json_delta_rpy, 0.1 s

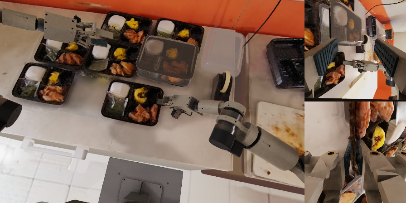R 458 -48 50, 22 65 -73, 3 74 67, 9. L 572 162 251, 26 -84 -48, -5 -51 86, 54. Camera 192 -61 764, 35 7 -94, 17 -98 -1

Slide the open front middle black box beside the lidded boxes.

{"right": {"position": {"x": -0.7, "y": -6.4, "z": 0.1}, "grip": 0.07}, "left": {"grip": 0.73}}
